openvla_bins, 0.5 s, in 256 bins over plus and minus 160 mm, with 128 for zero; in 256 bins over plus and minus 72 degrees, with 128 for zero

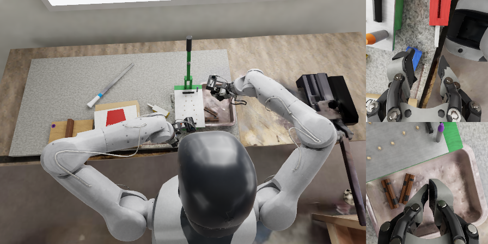R 157 -140 1040, -58 11 81, 28 -90 32, 0. L -31 84 974, 26 25 93, 30 90 -32, 36. Camera 1015, -1 -34 -94

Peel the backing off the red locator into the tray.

128 128 128 128 128 128 0 136 137 131 128 128 130 77
